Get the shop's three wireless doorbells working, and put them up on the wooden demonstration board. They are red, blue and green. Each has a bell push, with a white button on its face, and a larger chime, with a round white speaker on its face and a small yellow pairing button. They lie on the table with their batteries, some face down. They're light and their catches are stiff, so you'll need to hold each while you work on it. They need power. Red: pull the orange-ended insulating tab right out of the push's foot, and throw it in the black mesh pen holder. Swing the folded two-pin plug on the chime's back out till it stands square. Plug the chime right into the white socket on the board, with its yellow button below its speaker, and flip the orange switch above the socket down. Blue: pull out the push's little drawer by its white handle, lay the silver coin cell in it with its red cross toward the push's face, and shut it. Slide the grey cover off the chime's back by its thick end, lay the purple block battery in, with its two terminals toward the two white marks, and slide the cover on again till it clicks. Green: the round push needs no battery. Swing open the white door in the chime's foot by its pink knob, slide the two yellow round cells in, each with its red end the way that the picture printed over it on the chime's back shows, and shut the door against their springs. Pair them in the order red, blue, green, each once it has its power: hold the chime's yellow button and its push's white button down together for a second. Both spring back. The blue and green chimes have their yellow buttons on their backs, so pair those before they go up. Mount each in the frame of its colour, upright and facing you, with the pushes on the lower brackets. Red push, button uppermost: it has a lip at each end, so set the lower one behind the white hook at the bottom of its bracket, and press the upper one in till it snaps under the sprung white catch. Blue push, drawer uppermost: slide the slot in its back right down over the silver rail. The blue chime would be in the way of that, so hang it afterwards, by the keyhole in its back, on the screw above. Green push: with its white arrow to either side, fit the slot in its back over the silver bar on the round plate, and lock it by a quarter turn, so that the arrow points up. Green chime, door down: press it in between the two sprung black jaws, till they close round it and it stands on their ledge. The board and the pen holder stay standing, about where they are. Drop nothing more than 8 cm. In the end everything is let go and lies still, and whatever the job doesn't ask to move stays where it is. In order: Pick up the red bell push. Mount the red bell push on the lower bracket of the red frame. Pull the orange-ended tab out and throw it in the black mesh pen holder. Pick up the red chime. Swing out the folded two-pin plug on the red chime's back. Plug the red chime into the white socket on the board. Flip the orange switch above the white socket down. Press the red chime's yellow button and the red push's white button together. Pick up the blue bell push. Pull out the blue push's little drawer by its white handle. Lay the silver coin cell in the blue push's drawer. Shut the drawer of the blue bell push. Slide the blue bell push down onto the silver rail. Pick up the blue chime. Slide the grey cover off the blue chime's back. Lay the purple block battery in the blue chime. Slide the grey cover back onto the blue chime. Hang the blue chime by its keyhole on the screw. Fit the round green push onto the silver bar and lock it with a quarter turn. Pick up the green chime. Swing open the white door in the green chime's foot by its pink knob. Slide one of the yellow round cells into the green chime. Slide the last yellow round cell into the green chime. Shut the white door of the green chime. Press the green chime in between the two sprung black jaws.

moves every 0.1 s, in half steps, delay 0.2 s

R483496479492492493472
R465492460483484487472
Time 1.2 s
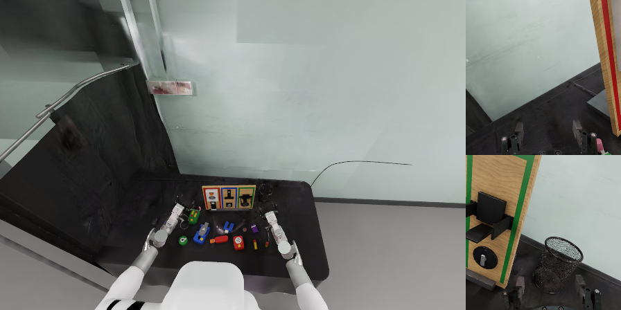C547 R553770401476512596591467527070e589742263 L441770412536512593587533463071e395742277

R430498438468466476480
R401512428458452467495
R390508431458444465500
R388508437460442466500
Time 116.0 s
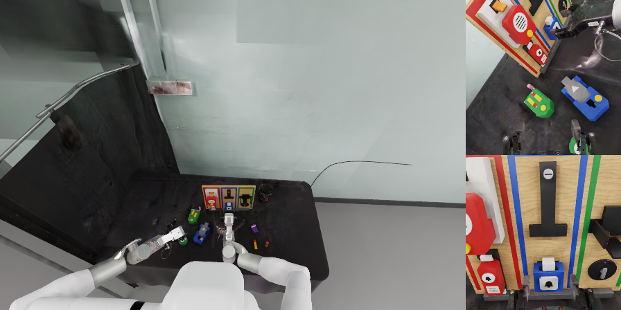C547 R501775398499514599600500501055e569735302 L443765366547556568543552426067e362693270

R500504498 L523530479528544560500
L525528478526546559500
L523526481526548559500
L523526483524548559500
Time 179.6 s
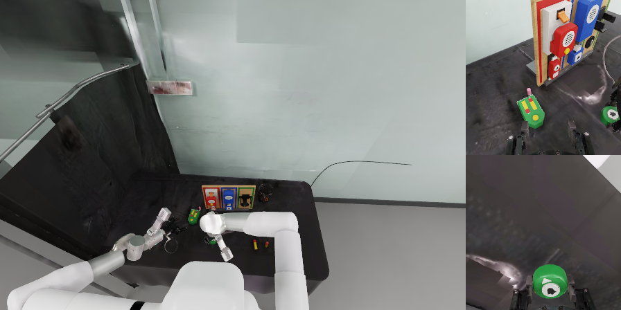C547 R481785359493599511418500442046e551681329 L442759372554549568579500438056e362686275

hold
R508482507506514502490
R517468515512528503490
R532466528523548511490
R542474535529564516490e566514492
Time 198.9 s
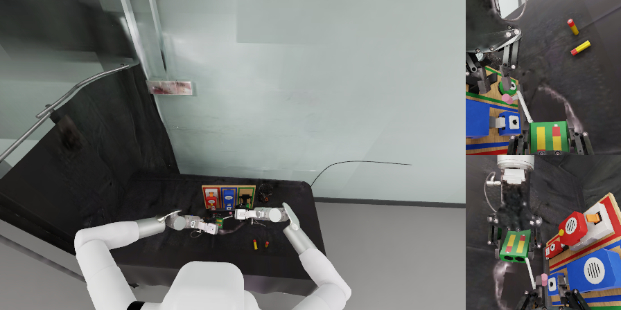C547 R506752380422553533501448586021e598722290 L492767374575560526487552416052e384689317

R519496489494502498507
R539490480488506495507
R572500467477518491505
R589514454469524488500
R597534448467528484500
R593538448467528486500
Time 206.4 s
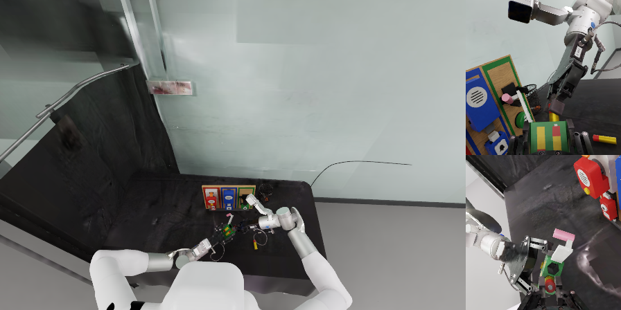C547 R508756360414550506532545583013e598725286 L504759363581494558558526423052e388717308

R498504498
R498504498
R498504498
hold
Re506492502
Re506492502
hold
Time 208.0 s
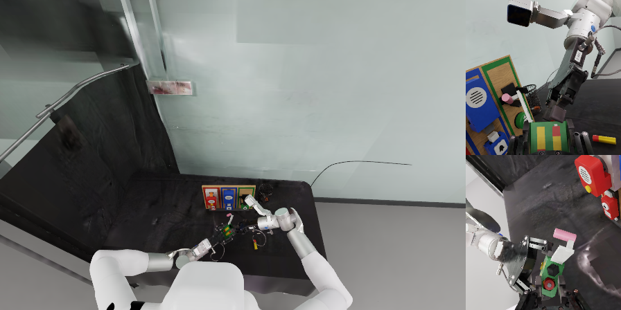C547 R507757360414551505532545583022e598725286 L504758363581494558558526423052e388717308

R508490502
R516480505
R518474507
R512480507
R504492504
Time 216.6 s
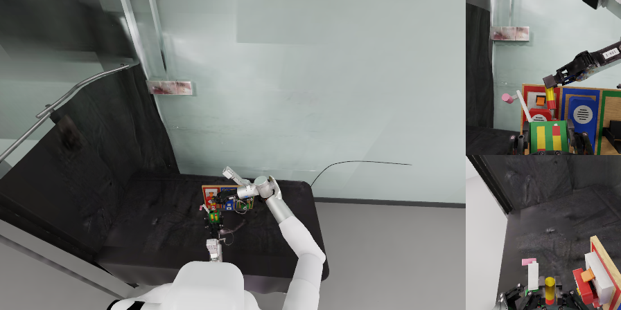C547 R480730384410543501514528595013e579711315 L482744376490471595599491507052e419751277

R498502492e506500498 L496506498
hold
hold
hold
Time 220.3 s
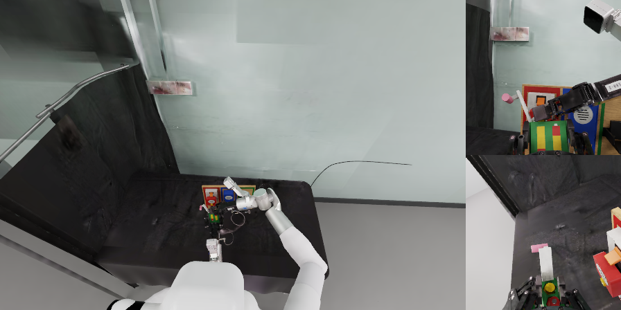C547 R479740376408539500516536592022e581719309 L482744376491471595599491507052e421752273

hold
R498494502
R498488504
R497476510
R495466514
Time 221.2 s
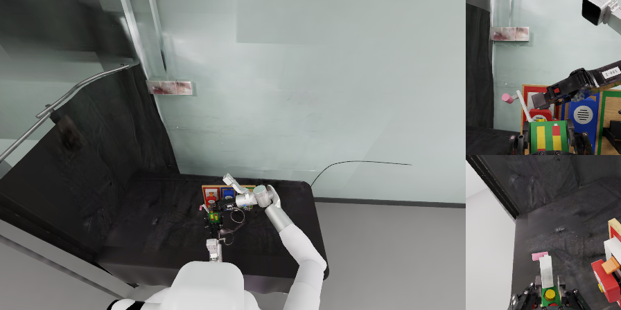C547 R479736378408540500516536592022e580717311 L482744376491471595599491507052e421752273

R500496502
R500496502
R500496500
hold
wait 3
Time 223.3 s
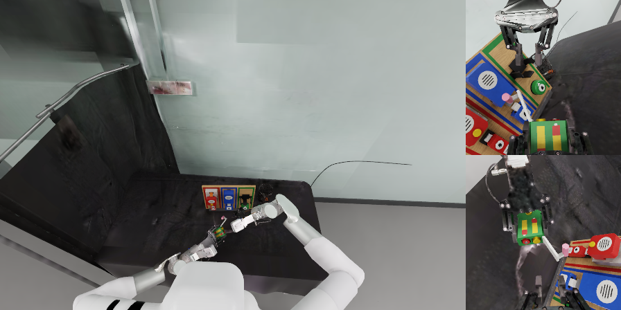C547 R509748368438576517456448573022e603703298 L495765361571521567548555432052e382730278

R500504498e502490502 L520510499
R500504498e502490502 L506502500
R504504500
hold
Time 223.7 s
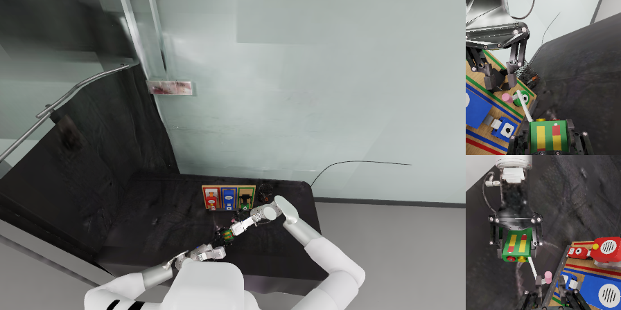C547 R509749367438577517454447571022e604702298 L504768360575524562541557429052e386733282

hold
hold
hold
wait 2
R486516505
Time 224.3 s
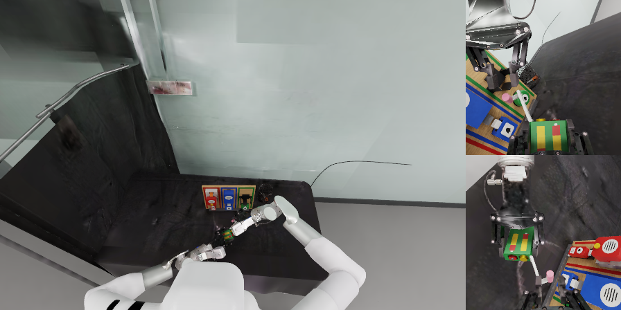C547 R510749367439577517453447571022e604702298 L504768360575524562541557429052e386733282

R475532510
R476530503
R486520499
R494508500500500500485
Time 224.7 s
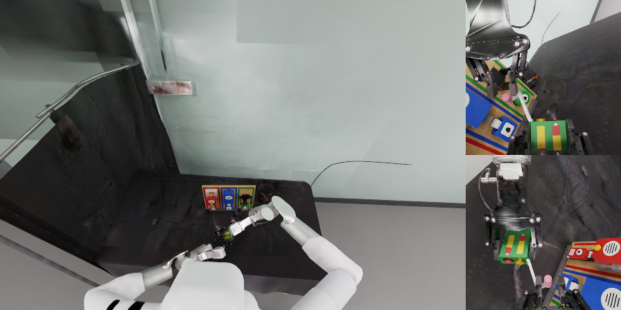C547 R507752368439577518454447571022e602703299 L504768360575524562541557429052e386733282

R498506500500500500485
R500504500500502500490
hold
hold
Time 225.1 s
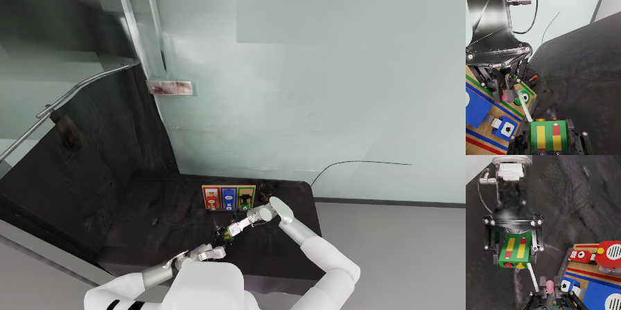C547 R506754368438577518454447571010e601704300 L503768361575524562541557429052e386733282

hold
R502504498500500500504 L502500500500500498490
R506504496500502502500 L502500500500498496490
R513506491500506504500 L504498500500496494490
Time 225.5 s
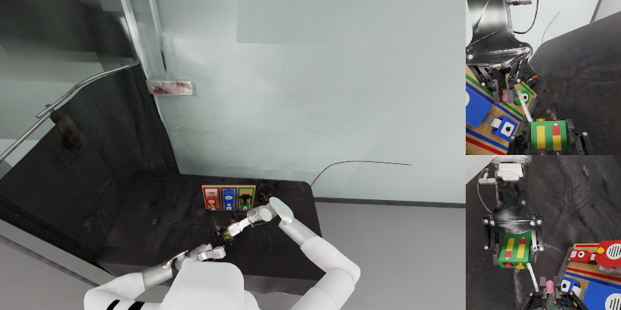C547 R506754369438577518454447571010e602704300 L503768361575524562541557429052e386733282

R519508489502508506500 L504498500498494494490
R527512480503510510500 L502498502498492492490
R530518474503512510500 L500498504498490492490
R530528468501514510490 L496498506498488492490
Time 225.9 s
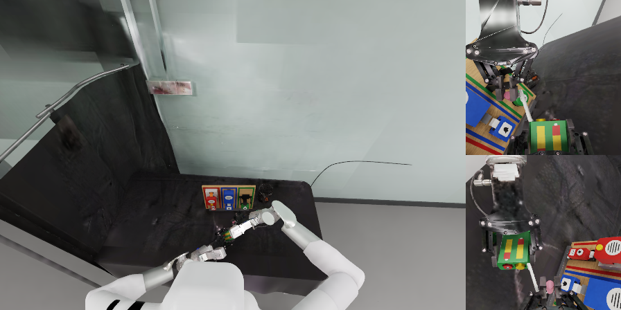C547 R508754367436573522459443571010e605704295 L505768360574522563544555429052e387735281

R526534464501514510490 L495498510497486490490
R518538461501514510504 L495496512499486490490
R512542459501512510500 L495492514499488490490
R501542458499510510490 L495490516500488492490
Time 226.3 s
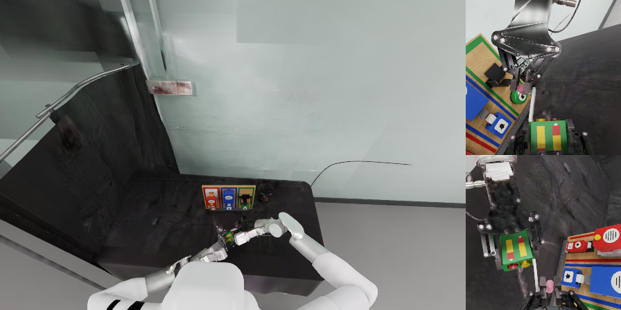C547 R512757364432565532473436572011e610704285 L506769358572521566551549430052e389737279

R495544458497508508490 L497486514502490492490
R489540459494504506504 L499484514502492492490
R485536459494502504500 L501480512501492490490
R484530463494500504490 L503476512503494492490
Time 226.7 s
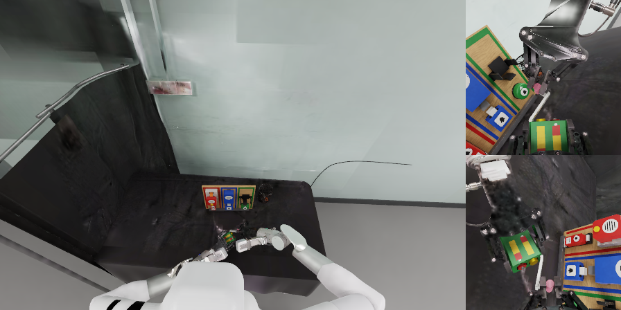C547 R513761361431559542485431571011e613704278 L505771359568520570557546432052e391738277

R484524469494498504490 L506480508504496494490
R486516475494498502504 L508482505504498494490
R489512479 L508482503
R489508481496496500514 L508482502
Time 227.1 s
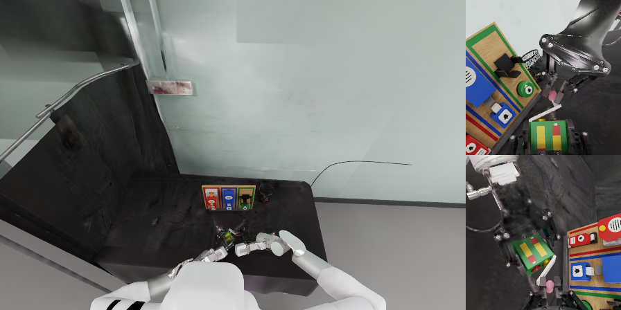C547 R512764358430557543489431572011e613705277 L504770360566519573560544434052e392739277

R489508483496496500511 L508484502
R493506488498498500508 L504488502
L498498504
L496500502
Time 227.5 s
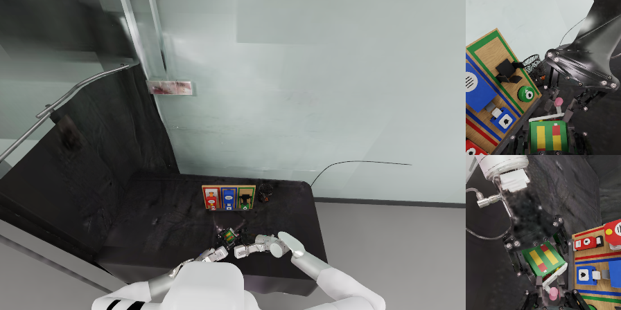C547 R511765356430558541488433573020e613706277 L505768360567516573561544434052e392740277

L498500502
R508496496
R513490491
R512492493
R512492497 L496502502
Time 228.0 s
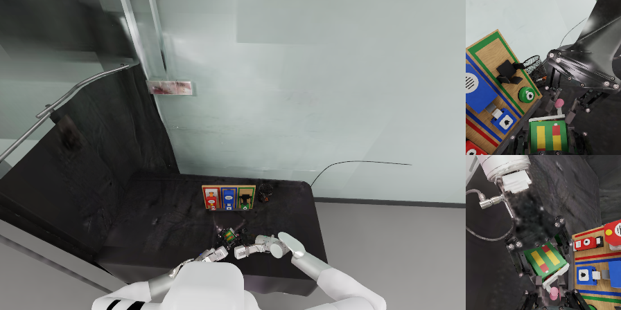C547 R511765355429558541487433573021e614705276 L505767360567516573561544434052e392740277

R512490497
R514490497
R514488497
R512486499 L502502496
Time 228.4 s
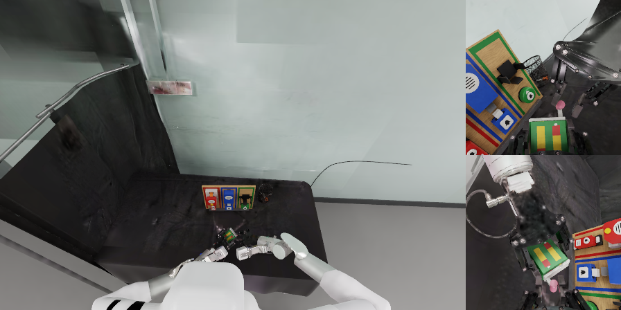C547 R513764353430558541487433573022e615703274 L505767361566515573562544435052e392740277

R512486499 L502502496
R506490502 L502502496
R504492506 L502502498
R500494506
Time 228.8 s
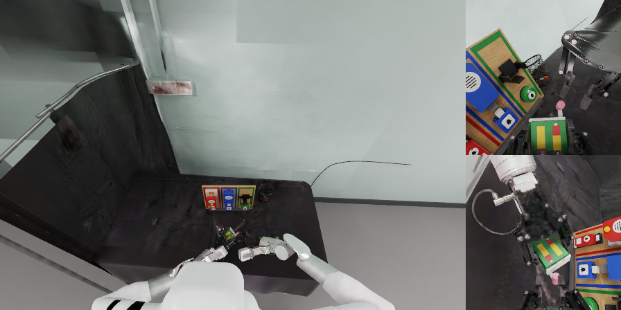C547 R515762352430558541487433573022e616701272 L505767361566515573562544435052e392740277

R500494506
R502494506
R502494506
R500494504
R500496504
hold
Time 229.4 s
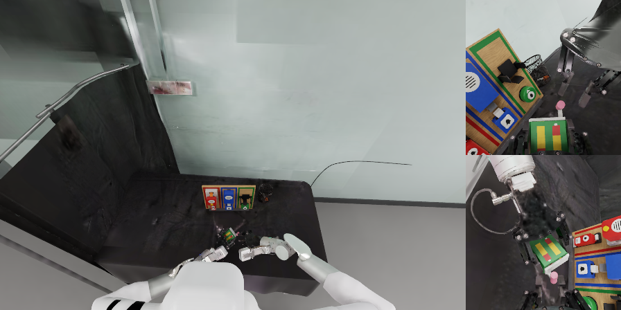C547 R516762352430558541487433573022e616701272 L505768361566516573562544435052e392740277

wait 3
L498504502489502487490
L494508506478502471490
R502484498510492505540 L481502515463502456490
R504468494521486509540 L477494519453504445490
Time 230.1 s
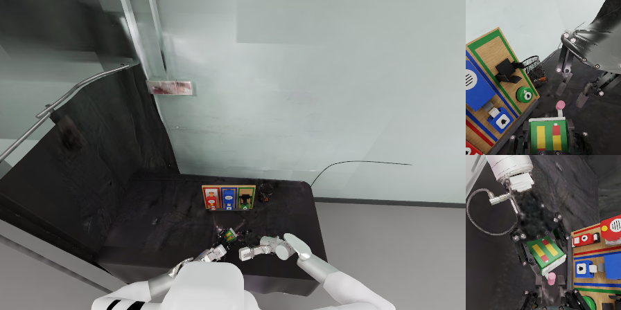C547 R516762353430558541487433573022e616700271 L505768360569515571564535431052e392740276

R500474498537478514532 L473482524448504441490
R486480501551470521513 L475478522446504443490
R480498501556472523500 L475470522447506445490
R474504502558476524500 L475464522445508445490
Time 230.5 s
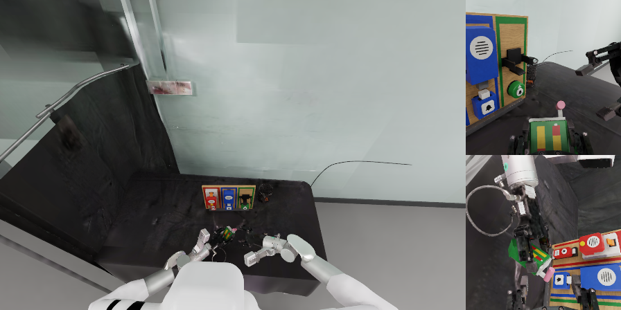C547 R514754353419541542486417553062e616700270 L502766363576510564564482426052e391739275

R468506502558480524500 L475460522443510447490
R466508506558484524500 L475456522443510449490
R460506508558490524500 L477446521443512455490
R459508513558494524500 L479442521445512457490
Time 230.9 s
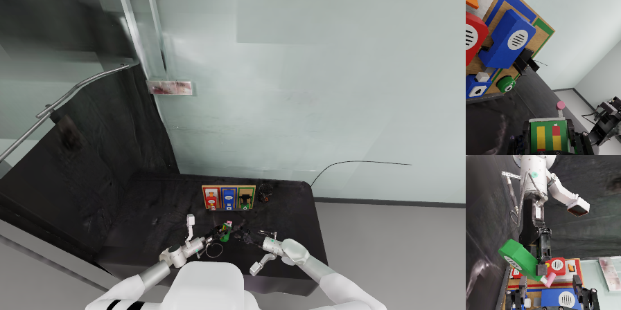C547 R509752355408506538497400508063e612710274 L498759367583503555541430442052e389738275

R462506508539496518500 L483446517462508470490
R468508508521500511500 L489460511477506481490
R482504503508500505500 L494478504490504493490
R492506498 L496492502
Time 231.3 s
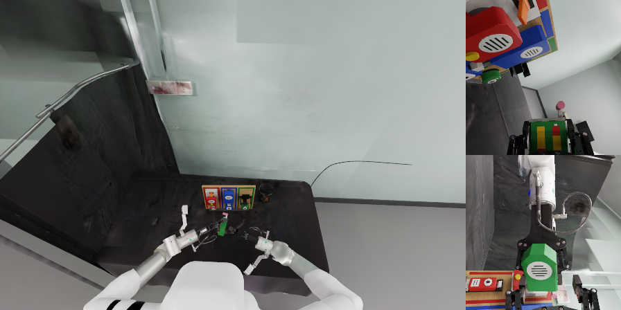C547 R502751358407480532511404474063e603722281 L495750370587498549516406469052e388737276

R500506496
R500504496
R498504496
R500504498
R500504498
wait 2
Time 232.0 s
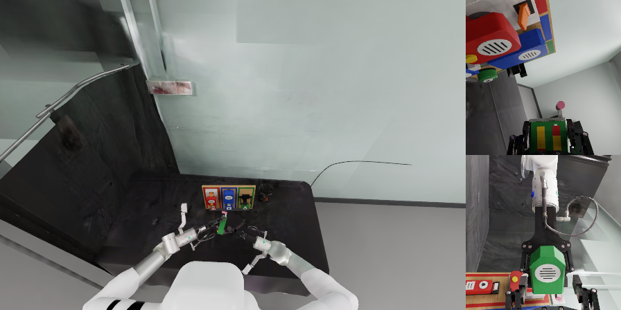C547 R500751358408478532513405472063e601724282 L495748370588498548514405471052e388736277

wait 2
R486498503500502502500
R474496506
R476494505
R482492505
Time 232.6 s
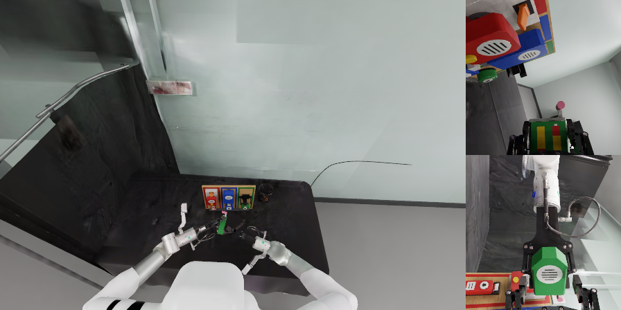C547 R499752358408478532513405472063e601725282 L495748370588498548514405471052e388736277

R484492507
R484490507
R485490509
R486492507
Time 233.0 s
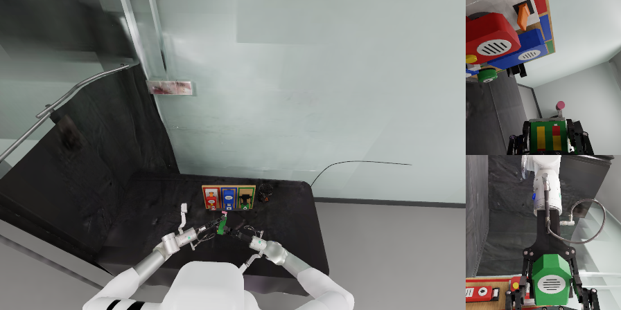C547 R495751359408478532513405472063e599726283 L495748370588498548514405471052e388736277

R488492507
R490494507
R492494506500502502473
R498494506500502500473
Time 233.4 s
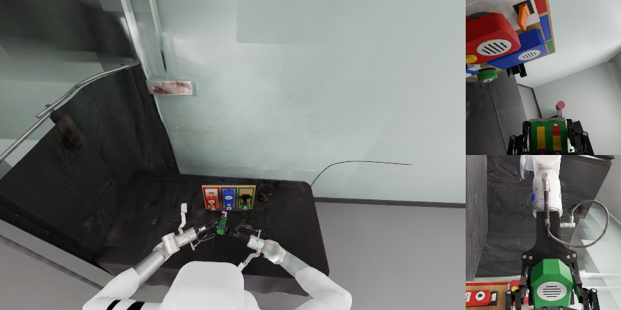C547 R492751360408478532513405472063e598727284 L495748370588498548514405471052e388736277

R500498504500502500481
R500498502500500500486
R500498502502500500486
R500498502502500500486
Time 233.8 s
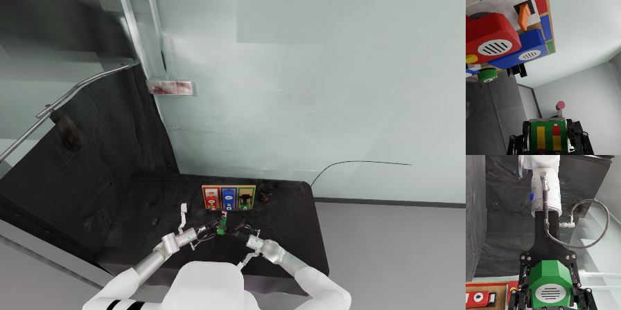C547 R492750360408477533514405472052e597727285 L494748370588498548514405472052e387736277

hold
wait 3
L502500500500500500514
L502500500500500500513
L502500500500500500510
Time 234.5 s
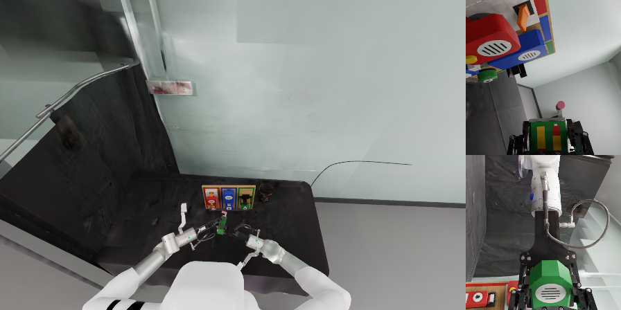C547 R492750360408477533514405472052e597727285 L494748370588498548514405471052e388736277

hold
hold
hold
hold
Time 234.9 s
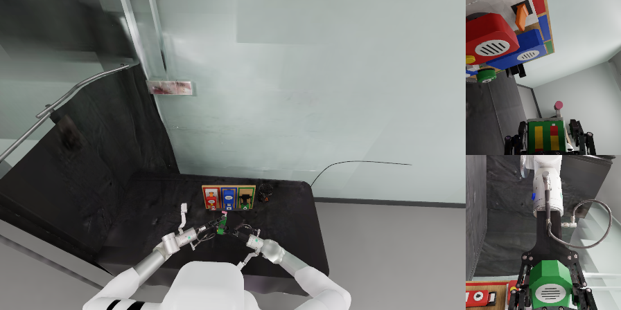C547 R492750360408477533513405471052e597727285 L495748370588498548513405471063e387736277

L490502495
L479502491
L463502482
L455500479
R513512513488512503490 L469502486
R528524524476524505490 L488502495
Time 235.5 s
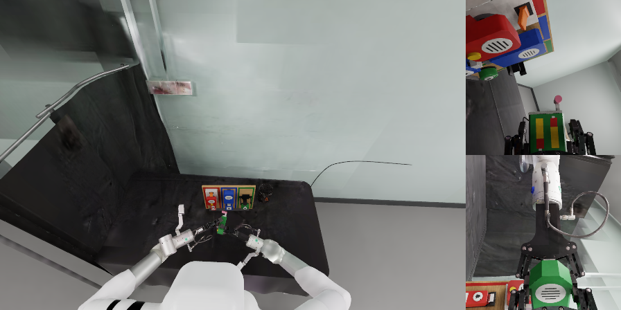C547 R492750360408477533514405471052e597727284 L490748368588498548513405471063e385734275

R546548533463540510490 L474496496509496509500
R557560541453552515490 L450492495515492521500
R559566540451554521490 L422504501527488542500
R557564541453554525490 L406518504536486560500
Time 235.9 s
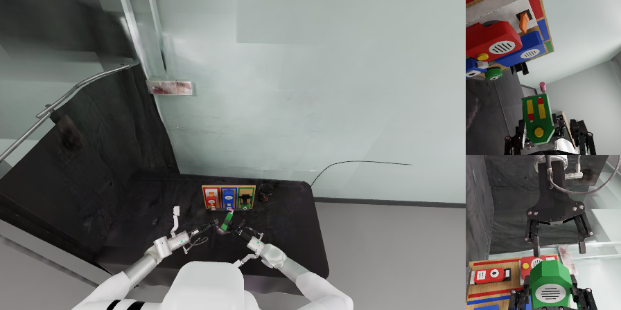C547 R499755368420480557515402487052e598729279 L485747366587500550518407468063e380729272

R557564545458556527490 L400526508538488568500
R555562545462558530490 L406528508536492568500
R555562549468560532490 L408530510532496570500
R555560551472562534490 L411530512531498572500
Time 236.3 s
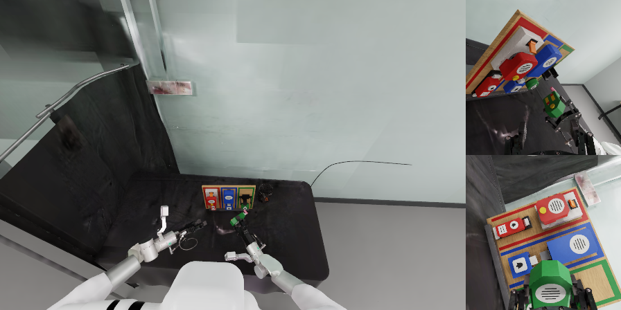C547 R512767378454492588533406508052e594736272 L467751368577521560556434451063e369714268

R555558555476560534490 L415528513528502570500
R552556557480558533490 L421528511524506567500
R537540546487540523490 L442522508515506549500
R518524535493524512490 L464514506508504532500
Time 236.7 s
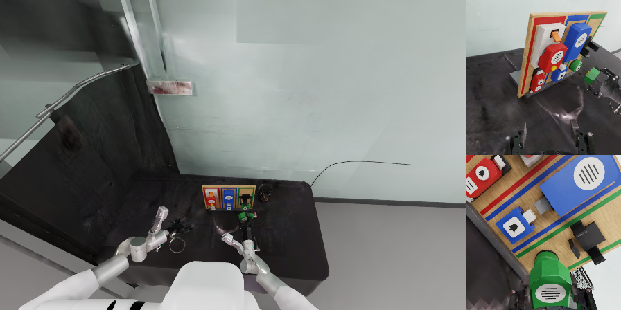C547 R524779390497504600558419505052e579746270 L449757371561542567578481441063e363699269

R511508519498510504490 L484506503503502514500
R502500508 L494500500
hold
Re494504494
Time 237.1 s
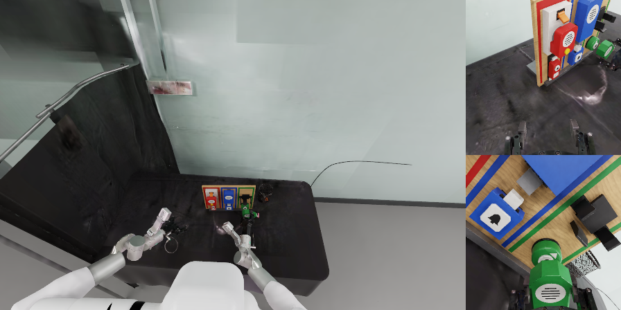C547 R528783396511509599566425499052e568750273 L442759372553549569579500438063e362694269

Re494504494
R500506496
R498506498
R498504498
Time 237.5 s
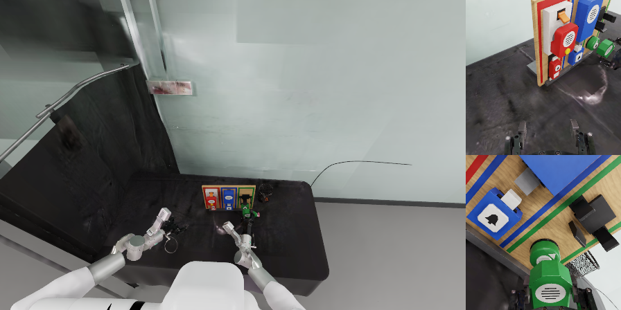C547 R528782396511508599565424499052e568750272 L442759372553549569579500439063e362694269

hold
hold
hold
hold
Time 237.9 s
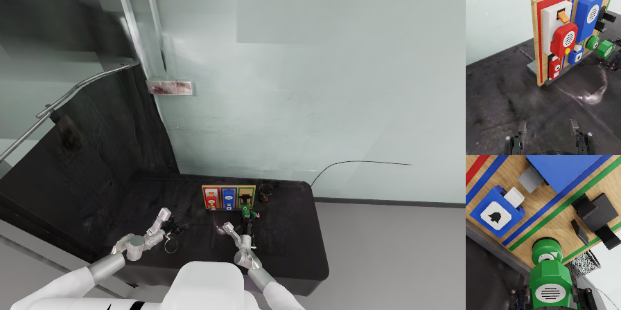C547 R528783396511509599565424499052e568750272 L442759372553549569579500438063e362694269

hold
R498500508
R499500514
R499498518
R499498514
R501498510
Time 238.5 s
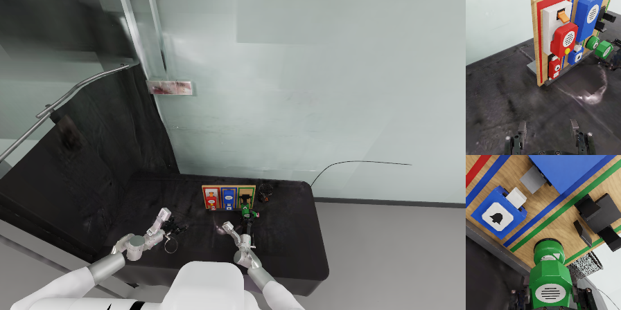C547 R527784397511509599565424500052e567750273 L442759372553549569579500438063e362694269

R501498512
R501496514
R501496514
R501496510
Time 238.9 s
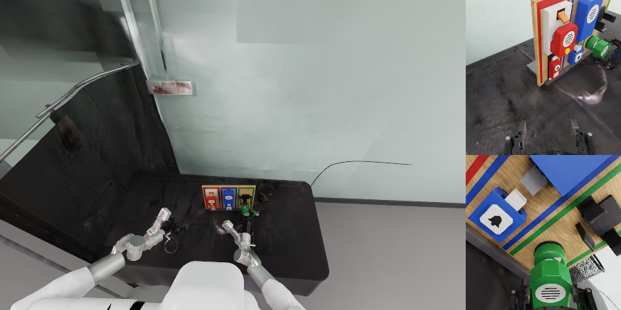C547 R527784399511509599565424499052e566750274 L442759372553549569579500438063e362694269

R500496506
R502496504
R502496504
R502496502
